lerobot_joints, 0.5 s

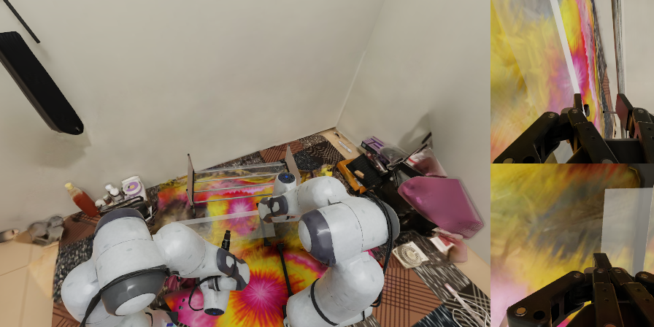R joints 9 4 -1 -150 1 155 6, 433 -239 75, 1 0 -100, -2 100 0, 1. L joints -49 9 -16 -161 119 114 -73, 337 10 104, 93 -11 -36, 34 -17 92, 40. Camera -114 -43 1131, 66 -4 -75, -5 -100 1
{"right_j1.pos": 9.0, "right_j2.pos": 4.3, "right_j3.pos": -0.6, "right_j4.pos": -149.9, "right_j5.pos": 0.7, "right_j6.pos": 154.7, "right_j7.pos": 5.5, "right_grip.pos": 1, "left_j1.pos": -48.9, "left_j2.pos": 9.1, "left_j3.pos": -15.7, "left_j4.pos": -160.9, "left_j5.pos": 118.8, "left_j6.pos": 113.9, "left_j7.pos": -72.7, "left_grip.pos": 46}

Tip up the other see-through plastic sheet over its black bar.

{"right_j1.pos": 10.1, "right_j2.pos": 9.3, "right_j3.pos": 0.3, "right_j4.pos": -148.4, "right_j5.pos": 1.4, "right_j6.pos": 158.2, "right_j7.pos": 7.7, "right_grip.pos": 0, "left_j1.pos": -50.9, "left_j2.pos": 12.2, "left_j3.pos": -17.3, "left_j4.pos": -162.3, "left_j5.pos": 115.0, "left_j6.pos": 109.1, "left_j7.pos": -74.0, "left_grip.pos": 46}
